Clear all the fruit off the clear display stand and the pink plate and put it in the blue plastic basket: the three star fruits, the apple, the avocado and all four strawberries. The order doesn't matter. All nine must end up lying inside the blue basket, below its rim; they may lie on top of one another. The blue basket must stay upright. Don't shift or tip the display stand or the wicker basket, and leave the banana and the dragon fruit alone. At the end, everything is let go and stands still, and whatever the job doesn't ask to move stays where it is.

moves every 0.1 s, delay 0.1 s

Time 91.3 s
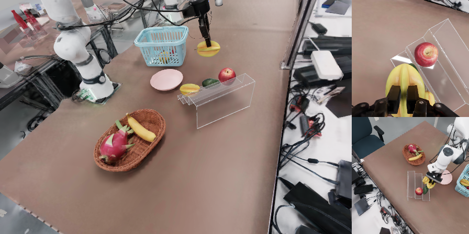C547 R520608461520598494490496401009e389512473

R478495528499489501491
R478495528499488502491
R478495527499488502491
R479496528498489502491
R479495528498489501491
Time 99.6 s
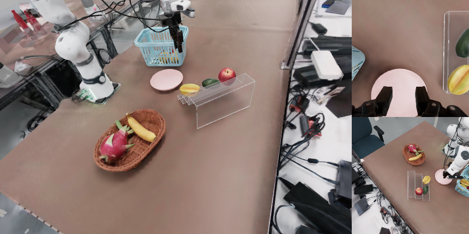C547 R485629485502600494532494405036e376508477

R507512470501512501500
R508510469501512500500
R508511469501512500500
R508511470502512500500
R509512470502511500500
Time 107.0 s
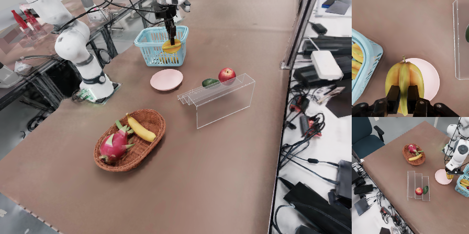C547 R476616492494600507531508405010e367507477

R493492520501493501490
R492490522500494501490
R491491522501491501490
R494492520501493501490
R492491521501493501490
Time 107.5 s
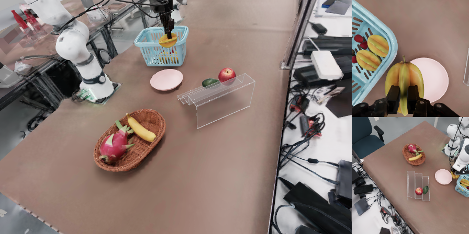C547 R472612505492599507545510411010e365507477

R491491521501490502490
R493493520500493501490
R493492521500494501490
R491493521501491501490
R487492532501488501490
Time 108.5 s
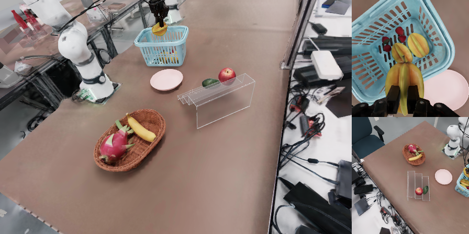C547 R459608531485599505573515434010e364507480

R485515525500490502490
R486518524500490501490
R487523520501490501490
R487525518500490501490
R488528514500490501490
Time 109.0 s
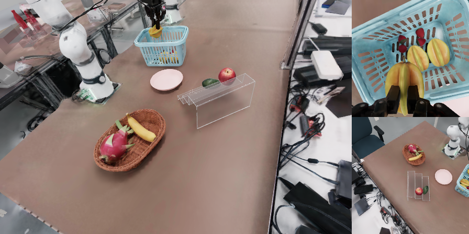C547 R451618543481598502584517449010e367507483

R489529512500491501490
R489531509500491501490
R490531507500491501490
R491532506500492501490
R492532504500492501490
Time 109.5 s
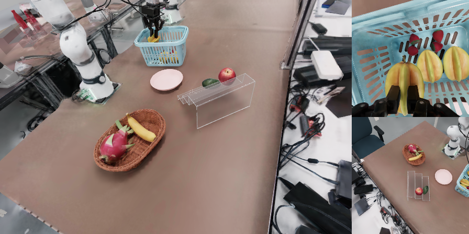C547 R444633547479598499591519464010e373509486

R493533502500492501490
R493533502499492500490
R497519501499496500490
R497516501500497500490
R498516500500496500490
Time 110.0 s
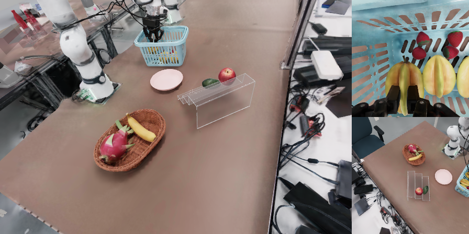C547 R441646548478597496594520474010e380510489

R495522500500496500490
R498515501
R500508500
R500508499500498500490
R498511499
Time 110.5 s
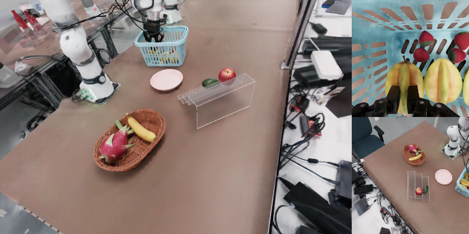C547 R439653548477597495595521478010e383511490

R499510501
R500507501
R499507500
R499509500
R499508500499499500490
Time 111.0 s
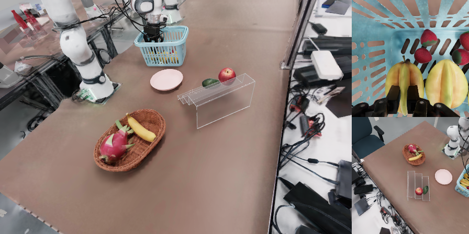C547 R438658547477597495595521478010e385512491

R500504501
hold
R502500501
hold
hold
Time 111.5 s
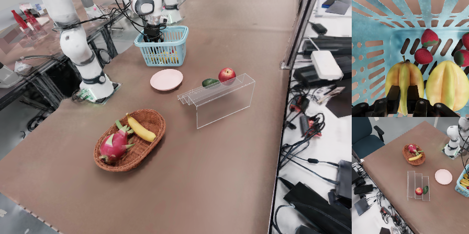C547 R438659547477597494596521479010e386513492

R500499500500500500526
R500499500500500500526
R500499500500500500525
R500499500500500500519
R500499500500500500513
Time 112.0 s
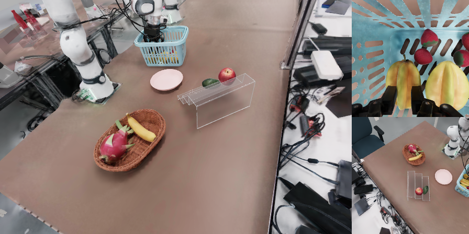C547 R438659548477597494595521479029e386513492

R500499500500500500507
hold
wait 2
R506483502500502499500
R512465504500504499500
R517448500500507498500
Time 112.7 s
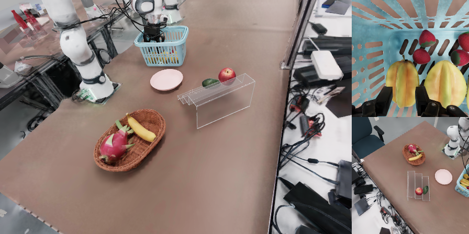C547 R441652548479598495595520476036e383512490

R518446495500510498500
R522454486501512498500
R525459482501512498500
R526470478500511498500
R524477478499510497500
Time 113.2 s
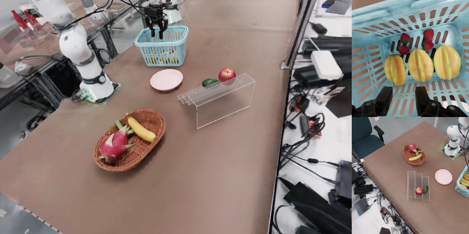C547 R453628541483598499589516457036e373508485

R523485477499510497500
R523488476499510498500
R513494485500505499500
R514496486500505499500
R517497482499508498500
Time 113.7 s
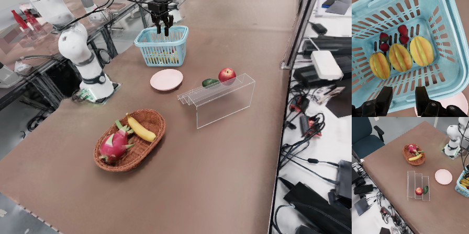C547 R462623532486599501582512444036e372508482

R525497472499510497500
R524499472499510497500
R522503475499510498500
R522504475499510498500
R523505473499510497500
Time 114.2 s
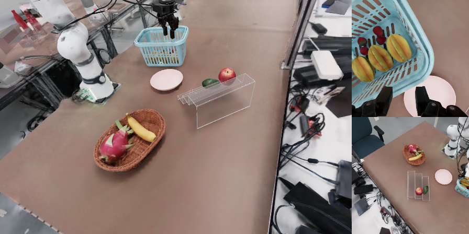C547 R474622517490600501570508429036e374508481

R522505474498510497500
R520506474498510498500
R521507474498510498500
R523507473499510498500
R522507473498510498500
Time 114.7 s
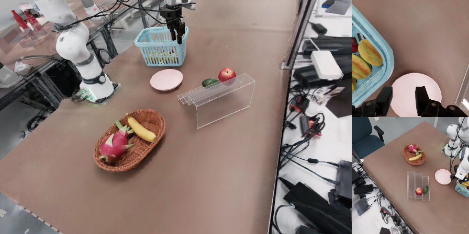C547 R485625503495600500555503417036e380509479

R522506474498510498500
R522507474498510497500
R521507474498510498500
R521507473498509498500
R522507473498509498500
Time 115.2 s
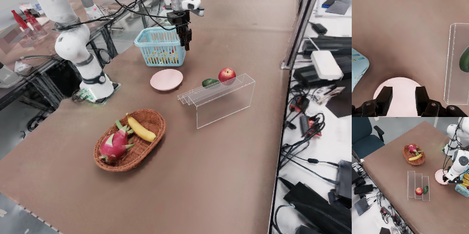C547 R495628489498600497539498408036e387511477

R522508473498509498500
R521508473498509499500
R522508474498509499500
R522508474497509499500
R521509473497508499500
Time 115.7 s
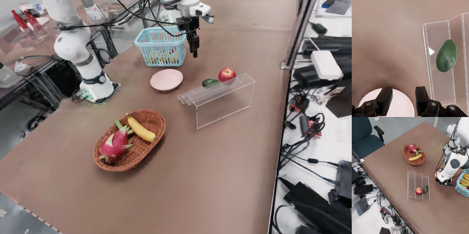C547 R506632475500600494522494403036e395515475

R521510474498508499500
R521511473498508499500
R521512473498507499500
R521513475498506499500
R513508485499504499500
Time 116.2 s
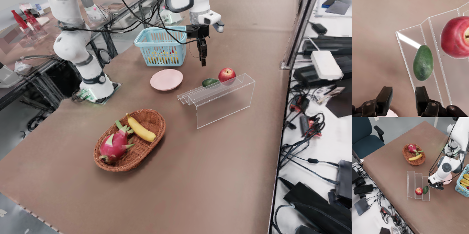C547 R516637461500600490508490401036e405520473

R511509488499503500500
R510510489499503500500
R512513484499504500500
R508509489
R504506496
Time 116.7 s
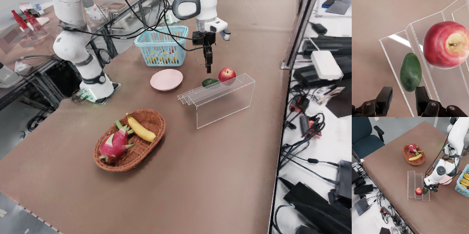C547 R520642455500599489502489401036e411524472

R502507499
R502511497499501500500
R503511496
R503508497
R503507497
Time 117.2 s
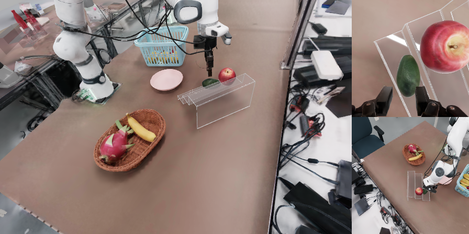C547 R521646454500599488501488401036e413526471

R503507496
R503507497
R502504498
R501502499
hold
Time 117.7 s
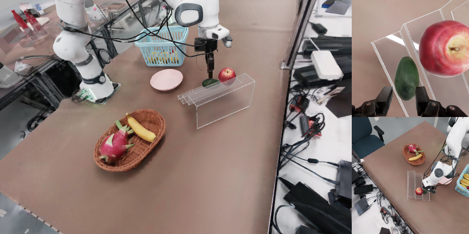C547 R522648453500599488501488401036e414527471

hold
R501504499500500499493
R500506498500499499493
R499508497500498500495
R498507497
R500507498500499500500
R500508499
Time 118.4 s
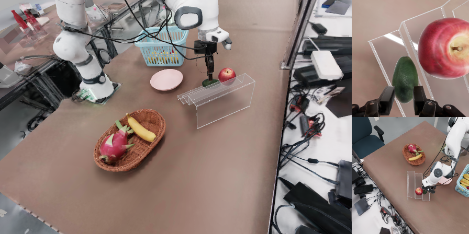C547 R521651452500599488503488401029e415528470

R500508499
R500508498
R501507499
R501508499
R500508499
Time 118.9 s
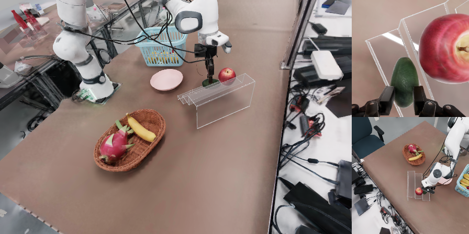C547 R521655451500599489503488401029e416529470

R500508499
R500500500
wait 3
R497500505
R495500511
R493500515
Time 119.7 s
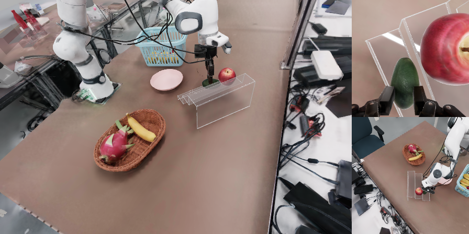C547 R521655453500599488503488401029e416529471

R494501514
R496502508
R498495503
R499487500
R499488500
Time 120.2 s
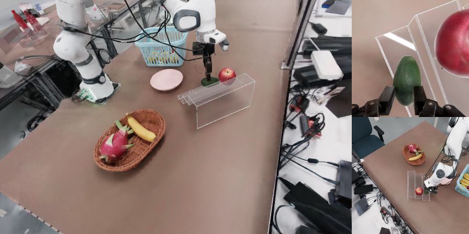C547 R519653456501599488503488401029e414527472

R499494500
R499503501
R500502501
hold
hold
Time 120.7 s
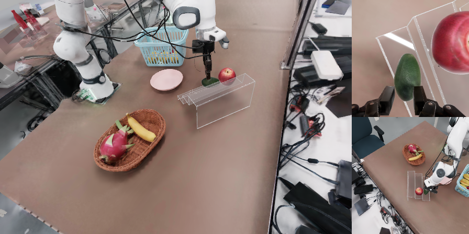C547 R519651456500599488503488401029e413526472

hold
hold
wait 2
R500503499500500500531
R500506498500501500531
R500508497500501500529
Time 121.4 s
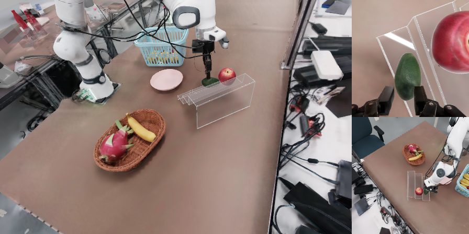C547 R519652456500599488503488401037e413526472

R501509497500501500523
R501508498500501500517
R502508498500501500511
R502505498499500500505
R502505498
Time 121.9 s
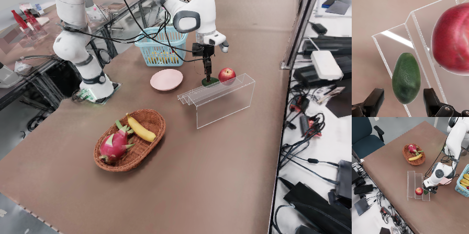C547 R519655455499599489502489401060e415528471

R502506498
R501509498
R501509498
R501508498
R501507498
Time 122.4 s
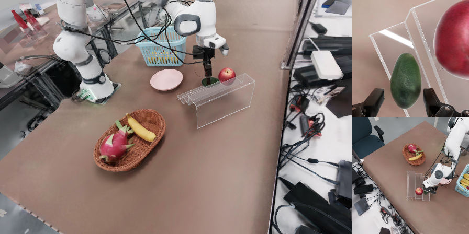C547 R519659455499599489502489401060e416529471

R502509497
R502509498
R502508498500501499500
R501505498
R501503498
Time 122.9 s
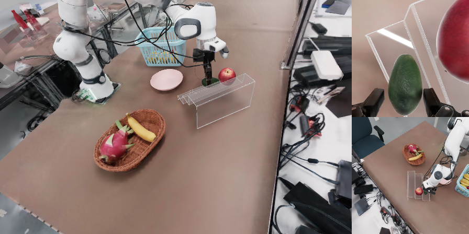C547 R519662454500599489501489401060e417530471

hold
hold
hold
R501501500499500500460
R501502500499500500460
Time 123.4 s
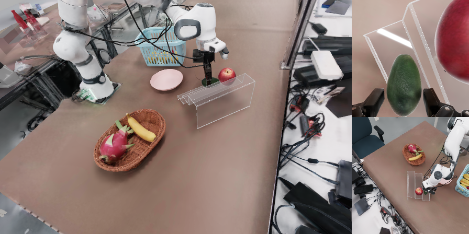C547 R519662454500599489501489401059e418530471

R501501500499500500460
R500501499500500500460
R500501499500500500460
R500501499500500500460
R499501500500500500460
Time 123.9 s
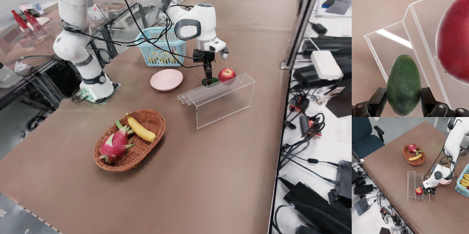C547 R519662454500599488501488401050e417530471

R496488507500499500490
R492475514500497500490
R484466524501494500490
R479467529501493500490
R478475529501492500490
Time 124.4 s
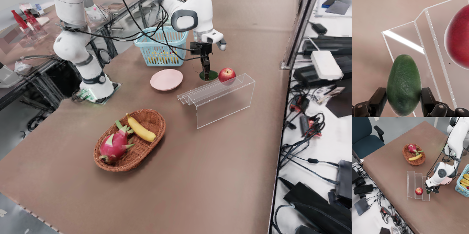C547 R514652462501599489508489401050e410524473

R480476529501491500490
R480474529501490500490
R479474528501490501490
R479475529501489501490
R480476529501489500490
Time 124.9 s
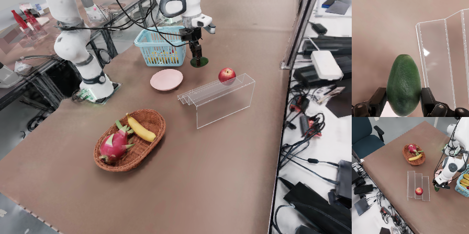C547 R505640477502600490527490404050e397516476

R479475529502489500490
R477476529502488500490
R479475529501488501490
R479476529501488501490
R479476530501488501490
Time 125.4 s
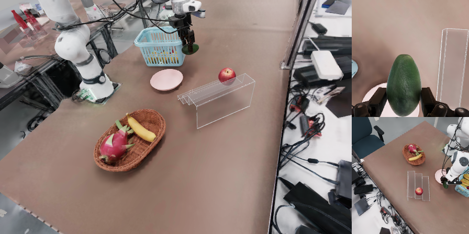C547 R495628492503600493548492412050e384511478

R479476529502488500490
R478477529502488501490
R479477529502487501490
R480479527501488501490
R480481527501489501490
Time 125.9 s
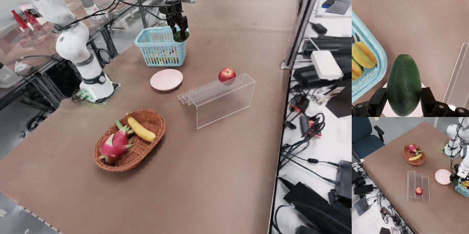C547 R485617507504600496567495426050e374508480

R485489517501493501490
R486491518501493500490
R484491522501490500490
R478491532501489501490
R477494530500490501490
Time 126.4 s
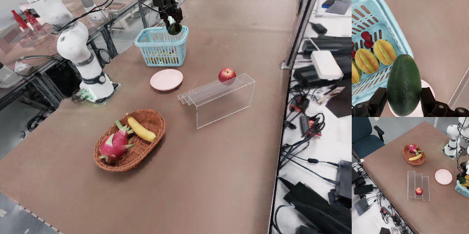C547 R477612520503600498579496438050e368507480

R481506525501490501490
R481512526501490501490
R483519523501491500490
R486522520501491500490
R490528515501491501490
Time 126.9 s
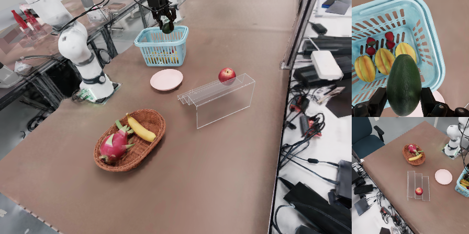C547 R468620532502600499588498453050e367507482

R493530512501491501490
R495531510501491500490
R494532507500492500490
R495532505500492500490
R498532505500492500490
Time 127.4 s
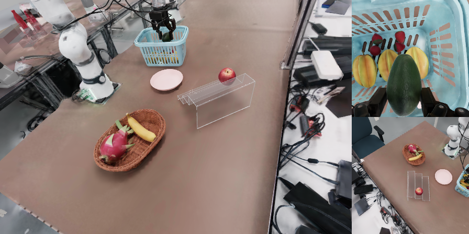C547 R465637536500600500595500468050e374509484

R499530503500494500490
R499525501500495500490
R500518502500496500490
R500508501
R500507500
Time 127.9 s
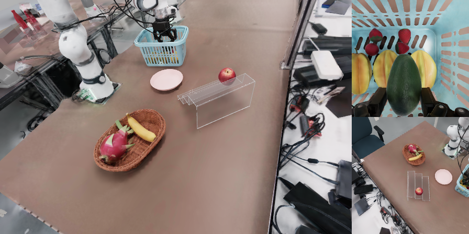C547 R465649537499600500597500476050e382511486

R500508500500499500490
R500510500
R500508500
R500505500
R500505500500499499490
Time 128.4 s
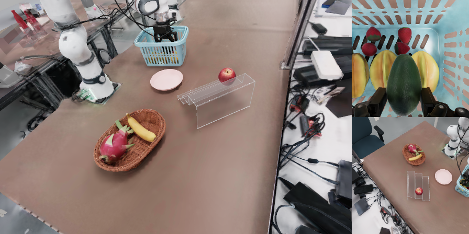C547 R464653537499600500597501477050e385512487

R500507500
R500506500
R500503500
hold
hold
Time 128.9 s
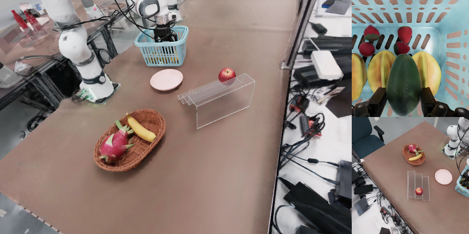C547 R464656537500600500597500478050e387512487

R500498500
R500498500
hold
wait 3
R499499500500499500514
R500499500500499500513
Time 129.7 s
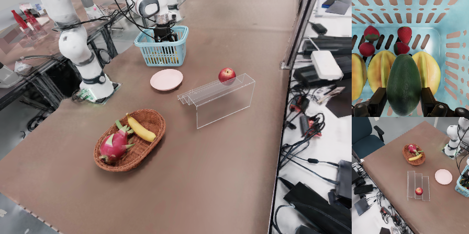C547 R465656537500600500598500478050e387512487

R500499500500500501513
R500500500500500501509
hold
hold
hold
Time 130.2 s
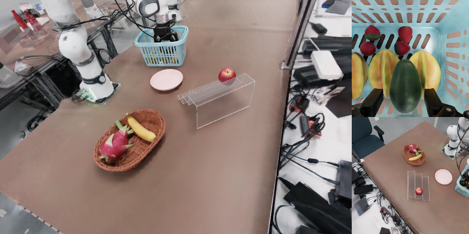C547 R464655537499600500598501478063e386512487

hold
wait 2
R500482499500503500500
R501464499500505500500
R502445495500510500500
R503443492500514500500
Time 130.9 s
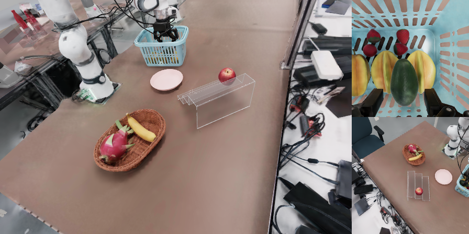C547 R465642537500600501595500470063e380510485

R509448484499517500500
R513451480499518501500
R517459476500517501500
R518466474500517500500
R518478472499516500500
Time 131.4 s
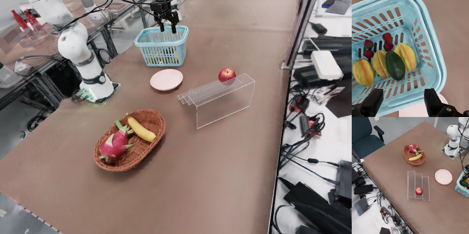C547 R473619527500600501581501441063e370508482

R518484473499514500500
R512492483499508500500
R513495483500508500500
R515495479500512501500
R522494470499514500500
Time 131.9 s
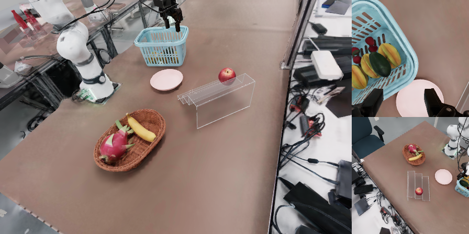C547 R481614516500600501566501425063e372508480

R522497470499514501500
R520502475499514500500
R520502473499514500500
R520503472499514500500
R520504474499515500500
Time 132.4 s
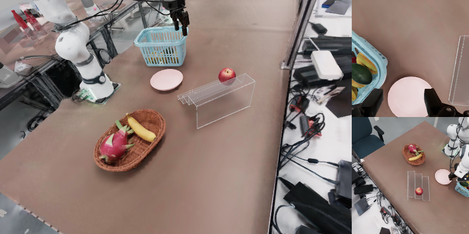C547 R492614501500600501545501411063e379509479

R520505473499515500500
R521505472499514500500
R521506473500514500500
R521506473500514500500
R521506473499514500500
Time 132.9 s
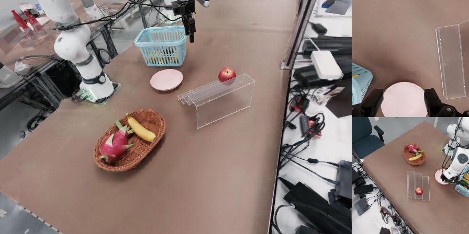C547 R503617487500600501519501402063e388512476

R521505474499514500500
R520505474499514500500
R520505473500514500500
R520505472500514500500
R520505474500513501500
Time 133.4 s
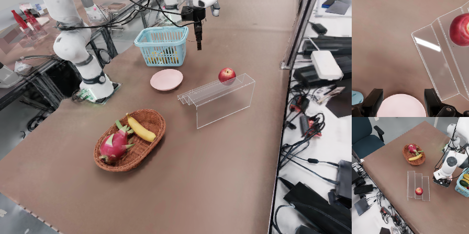C547 R514620473500600501493501400063e397516474

R520505474499513501500
R521505475500513500500
R520505474500512500500
R520505473500511501500
R521505473499511501500
